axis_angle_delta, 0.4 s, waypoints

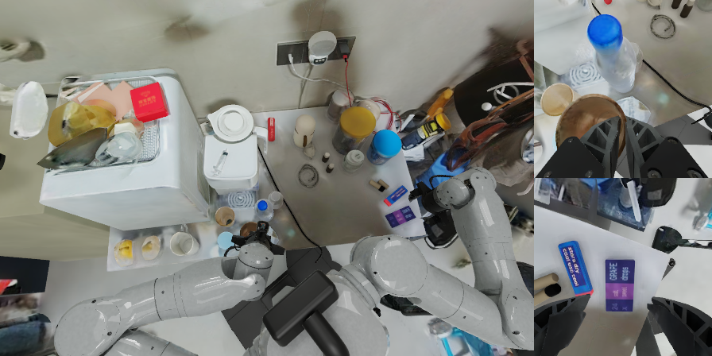R -10 -537 103, 0 0 -100, -96 26 0, 68. L 243 -45 177, 34 -32 -89, -78 -62 -7, 2. Camera 124 19 1033, 28 -21 -94, -61 -79 0

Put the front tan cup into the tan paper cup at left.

right position: 0.0 0.0 0.0; gripper: 6.8
left position: 11.9 2.9 -0.2; rotation: 0.02 -0.06 1.00 6.8; gripper: 0.0
